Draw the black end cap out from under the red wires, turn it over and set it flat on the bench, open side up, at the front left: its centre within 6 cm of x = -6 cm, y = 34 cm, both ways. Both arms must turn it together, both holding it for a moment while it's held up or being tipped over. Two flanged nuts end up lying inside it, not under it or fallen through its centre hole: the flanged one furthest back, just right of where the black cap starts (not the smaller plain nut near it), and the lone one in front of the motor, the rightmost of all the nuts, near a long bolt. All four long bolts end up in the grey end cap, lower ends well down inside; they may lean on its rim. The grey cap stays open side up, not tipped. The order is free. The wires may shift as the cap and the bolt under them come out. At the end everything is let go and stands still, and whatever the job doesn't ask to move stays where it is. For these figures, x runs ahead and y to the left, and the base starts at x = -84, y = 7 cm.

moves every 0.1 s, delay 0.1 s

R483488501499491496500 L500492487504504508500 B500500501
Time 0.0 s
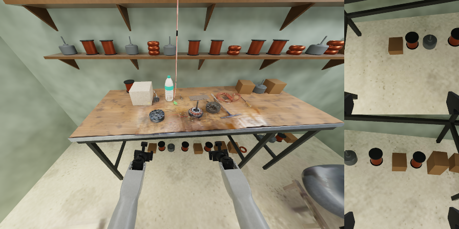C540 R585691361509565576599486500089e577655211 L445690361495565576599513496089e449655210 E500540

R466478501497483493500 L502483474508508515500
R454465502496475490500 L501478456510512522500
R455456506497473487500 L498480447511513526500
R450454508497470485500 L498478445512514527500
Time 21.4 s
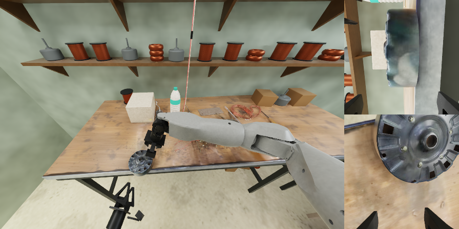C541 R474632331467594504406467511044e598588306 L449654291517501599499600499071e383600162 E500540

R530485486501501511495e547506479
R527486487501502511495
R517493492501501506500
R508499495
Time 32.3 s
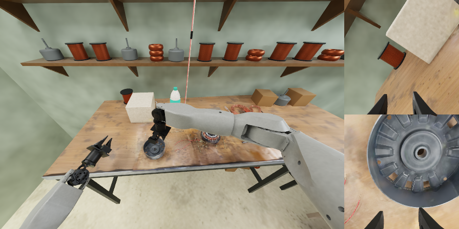C541 R483636349495600499410496544033e587580311 L407627345517499598556582491024e390623183 E500540

R481509506495533500500e479502502 L500502499
R481510506495533501500e480502501 L500501500
R482508508496533500500
R484509507496533501500
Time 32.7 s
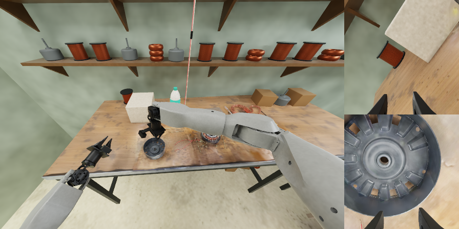C541 R476637352491600498436496577033e581581311 L407627345517500599556582491024e390623183 E500540

R484513504496534501500
R487519500495532501500
R489520499495529501500
R492522496494523501500
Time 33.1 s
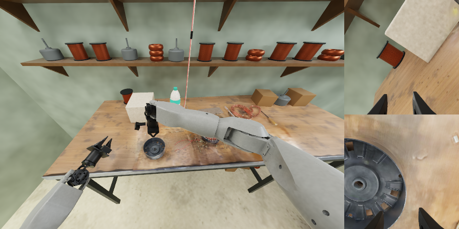C541 R470637357488599502479495598033e574587310 L407628345517500599556582491024e390623183 E500540

R493527494494522502500e433594423
R497526493493523500500e437572426 L500498500
R502529493493521499500e447561436 L499491501
R506534492492518499500e457554445 L500491501
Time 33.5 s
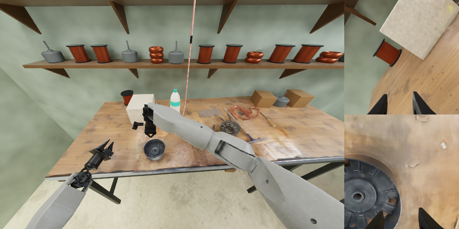C540 R464638361485599505490493599033e563605303 L405634347517501599556582489024e391623185 E500540

R507540489492515498500e468548455 L500498500e502499500
R507541486492511498500e478540466 L501505499e502504499
R503533484493506498500e487527478 L502506499
R498519485494501499500 L501505499
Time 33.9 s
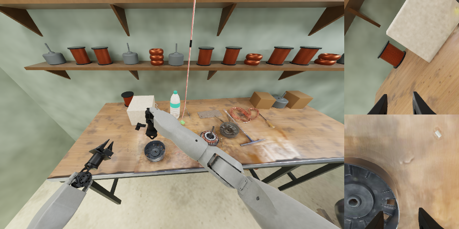C540 R464645361486599505504496600033e552615292 L403632347517500599556582490024e390622185 E500540

R497504492497499500500
R498498496
R499501496
R499503494
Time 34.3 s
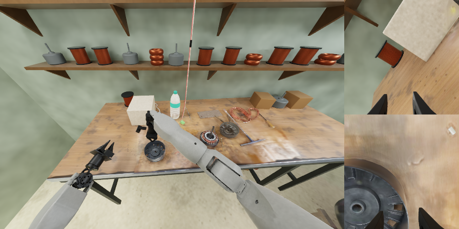C540 R464648360486599502505499600033e551618290 L404633347517501599556582490024e390622185 E500540

R499502496
R500501498
R500501498
hold
hold
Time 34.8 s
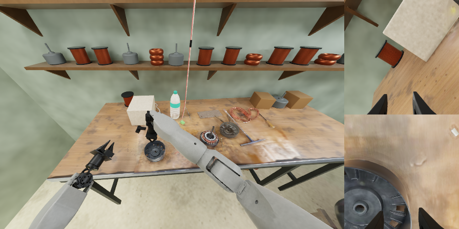C540 R464648359486599501505500600033e551618290 L404634347517500599556582490024e390622185 E500540

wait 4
R500498500
hold
B504498500
L500498500 B508495500
R500498500 B511491500
R500498500 B514489500
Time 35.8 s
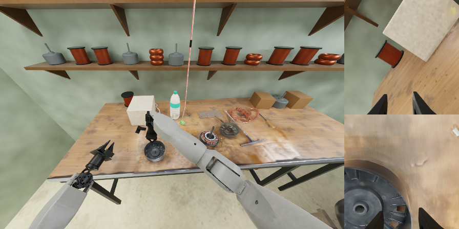C540 R464648359486599501505500600033e551618289 L403634347517501599556582490024e390622185 E500540

L500498500 B515487500
B515487500
R500498500 B515486500
B515486500
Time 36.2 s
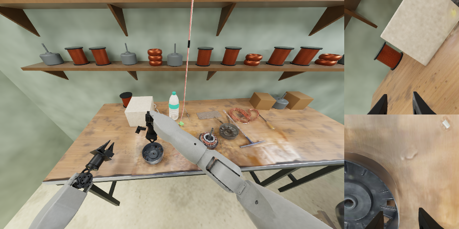C540 R464647357486599501505500600033e551616287 L404632345518501598556582489024e389620184 E500540

R501498501 B515486500
L500498500 B515486500
L500498500 B515487500
B515487500
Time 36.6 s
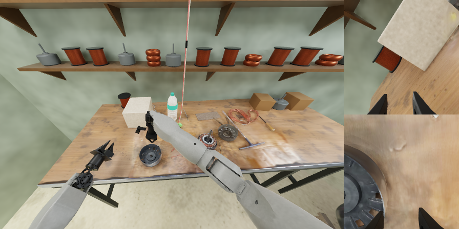C540 R465651357486599501505500600033e552620288 L405636345517500598556582490024e391624183 E500540

B515487500
B515486500
B516486500
B516486500
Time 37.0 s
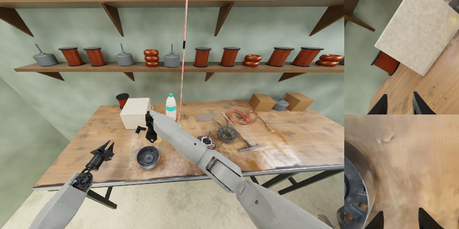C540 R466651358486599501505500600033e553621288 L405636346517500598556582490024e391625184 E500540

B516486500
B515487500
B515487500
B515487500
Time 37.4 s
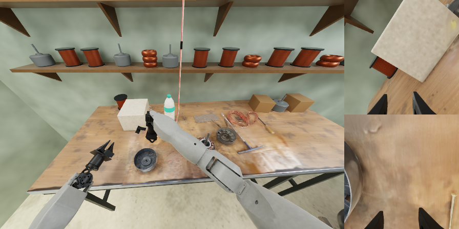C540 R468651361486599501504500600033e555621292 L407636348517500599556582490024e395625186 E500540

B515487500
B515486500
B515486500
B515486500
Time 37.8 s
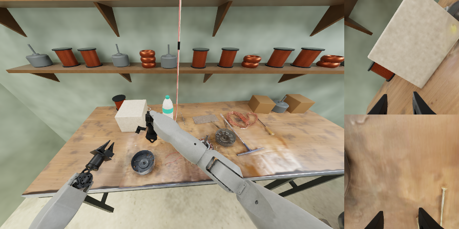C540 R464653359486599501506500600033e551622288 L404638347518500598556582489024e389626186 E500540

B515486500
B515487500
B515487500
B515487500
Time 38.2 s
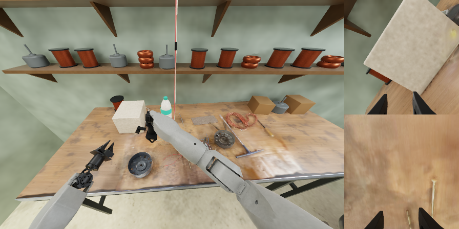C540 R465648358486599501505500600033e552618288 L404633347518500598556582489024e390622185 E500540

B515486500
B516486500
B516486500
B516486500
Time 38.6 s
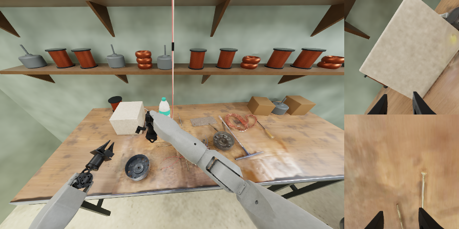C540 R465651359486599501505500600033e552620289 L405636347517500598556582490024e391624185 E500540

B515487500
B515487500
B515487500
B515487500
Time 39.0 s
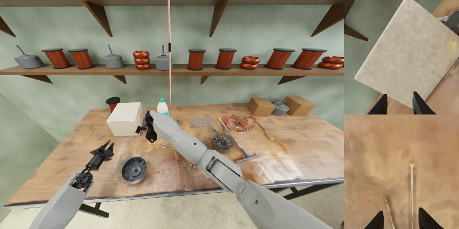C540 R468648360486599501505500600033e555618290 L408633348518500598556582489024e393622187 E500540

B515486500
B515486500
B512489500
B508493500
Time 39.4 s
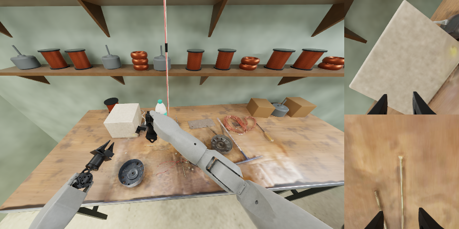C540 R462651361486599501505500600033e548620291 L401636350518500598556582489024e386624188 E500540

L500498500 B504496500
hold
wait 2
R498516496
R495533493
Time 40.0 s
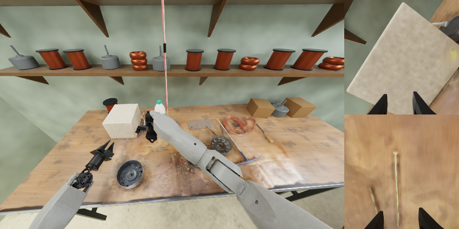C540 R466653362486599501505500600033e553623292 L406639350517500598556582490024e392627188 E500540

R495540490
R495539488
R497522494e498503495
R497509498e500498500
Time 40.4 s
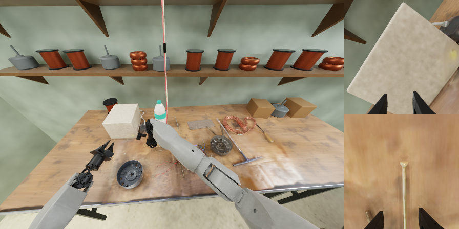C540 R465667359487599501504499600033e551628286 L406639350517500598556582490024e392627188 E500540

R500502503
R500502503
R500502501
R500503500
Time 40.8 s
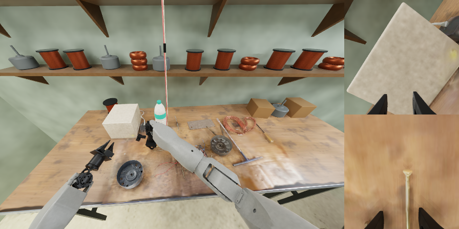C540 R464670359486599501504500600033e551629286 L406639350517500598556582490024e392627188 E500540

R501502500500500499466
R501501500500500499466
R500500501500500500480
R500500501500500500495
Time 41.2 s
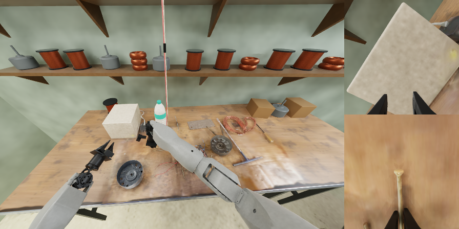C540 R464671359487599500504500600006e551629286 L406639350517500598556582490024e392627188 E500540

R500500501500500500495
R500499500500500500495
R502480499500494500495
R503461497500489500495
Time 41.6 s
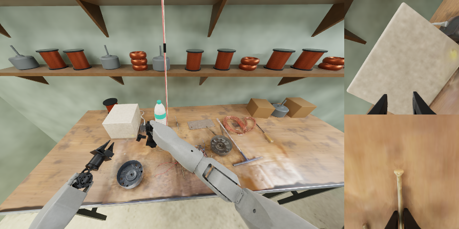C540 R464671359487599500503500600006e551628287 L406639350517500598556582490024e392627188 E500540

R507440491501480500495 L511499505498506507500
R511428488503475500495e540464538 L521499509496513514500
R520428481503480499495e558450547 L532497513494520522505
R530429476503486498495e569436550 L535491515494522525505
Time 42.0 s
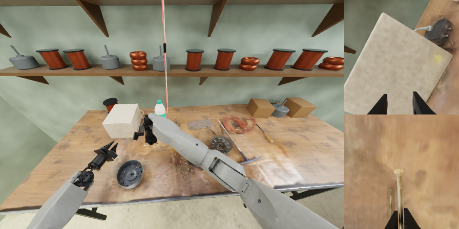C540 R465652353487599496478501597006e559621295 L412641351528508596545587480025e388623191 E500540

R544425472503488497495e578425549 L542491514494524527505
R553421469503487497495e584414545 L545492512494523525500
R543436475502490498495e567425535 L532490508497516517500
R558441474502488497495e574429525 L529487508498513514500
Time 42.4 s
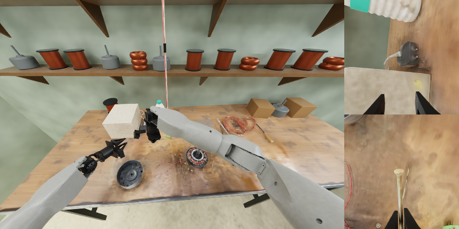C540 R473636346489599496467500594006e576606306 L427642355549530582507592463029e376612204 E500540

R548457481502491497495e559443517 L524491505498510511500
R560460483503490497495e565448508 L530497502496512513500
R543472493503494498495e546461503 L526490505498511512500
R551479494502493498495e551469495 L530491505498512513500
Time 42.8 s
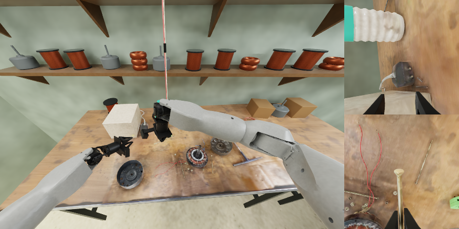C540 R489623339492600497456499590006e595589312 L437643355555543572486590458029e373609213 E500540

R535489496501495499495 L530487505499512512500
R545488492501493499495e544476490 L532488504498512512500
R533492494501495499495e533474494 L532490503498512512500
R548490495502493498495e545471487 L534490504498512511500
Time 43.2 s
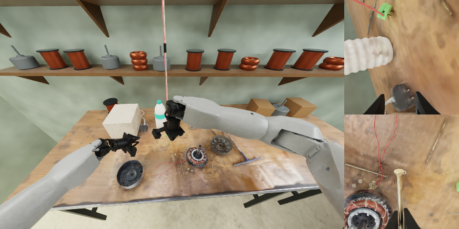C540 R503620337494600497449500586006e609581310 L448643355557557560463582457029e373609224 E500540

R534489500502495499495 L536490503499512511500
R548491497501494499495 L537490502498512511500
R534495496501496499495e531476488 L536489502498512511500
R547498494501493498495e542471480 L537490502498512512500
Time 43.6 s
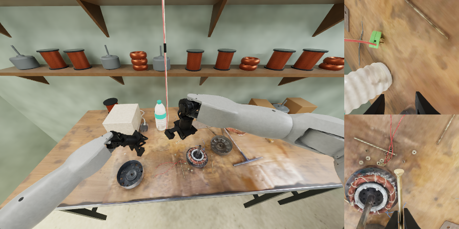C540 R517618337495600498443498582006e622574306 L461643355554570546442571460029e378613235 E500540

R535495500502495498495 L533490503499512512500
R547491502502493499495e539478476 L536491501498513512500
R534496499501496500495e528480483 L532491501498511511500
R546503499501494499495e535484474 L535493500498513512500
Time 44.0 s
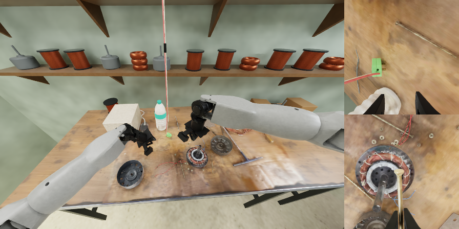C540 R531618336497600499436499577006e634567299 L473644353547582533424557468029e385616248 E500540

R533500501501496499495 L528494501498511510500
R545504502501494498495 L532495500497513512500
R532503501501495499495 L527494500498511510500
R541511503501493499495 L534496497497515515500
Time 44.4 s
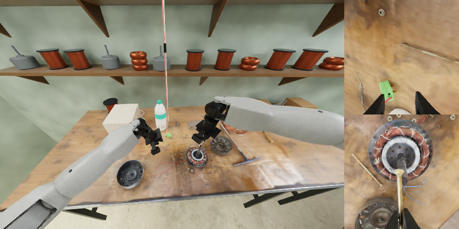C540 R544620337498600500431499573006e644564292 L483644352539589523413543478029e393618259 E500540

R554520509501491498495 L542498492494520520500
R562532514501489497495 L543502490493523524500e537478560
R563540515500491497495 L547498490494523521500e537471560
R551543520500492498495 L535497491495521520500e529466554
